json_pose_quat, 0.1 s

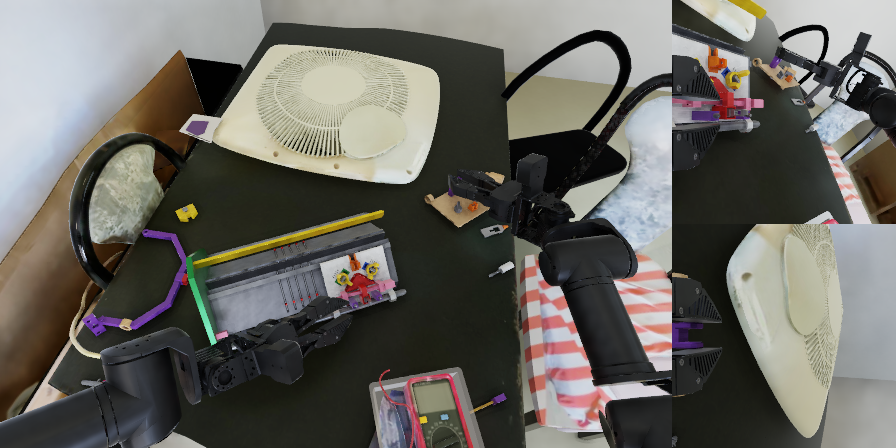R 709 -290 74, 84 41 -36, 44 -90 -2, 25. L 409 32 88, 48 -79 -38, -75 -15 -64, 23. Camera 142 78 750, 57 -8 -82, -13 -99 0
{"right": {"position": [0.709, -0.290, 0.074], "rotation": [0.134, -0.805, -0.179, -0.549], "gripper": 0.025}, "left": {"position": [0.409, 0.032, 0.088], "rotation": [0.074, 0.518, -0.649, 0.552], "gripper": 0.023}}

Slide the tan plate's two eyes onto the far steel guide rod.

{"right": {"position": [0.708, -0.260, 0.082], "rotation": [0.117, -0.834, -0.169, -0.512], "gripper": 0.000}, "left": {"position": [0.409, 0.048, 0.122], "rotation": [0.074, 0.523, -0.646, 0.550]}}
